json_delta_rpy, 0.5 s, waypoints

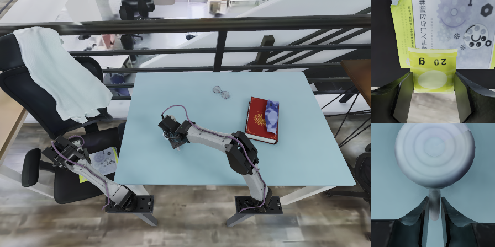R 287 95 67, 42 23 -88, 51 -86 1, 16. L 262 669 -156, 46 17 -87, 32 -95 -1, 57. Camera -181 30 974, 55 1 -84, 1 -100 -1

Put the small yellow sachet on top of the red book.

{"right": {"position": {"x": 12.3, "y": -59.8, "z": 48.2}, "rotation": {"roll": 0.8, "pitch": -0.5, "yaw": -6.7}, "grip": 0.00}, "left": {"position": {"x": -0.2, "y": -41.7, "z": 82.4}, "rotation": {"roll": -1.7, "pitch": 0.4, "yaw": 2.5}, "grip": 0.18}}
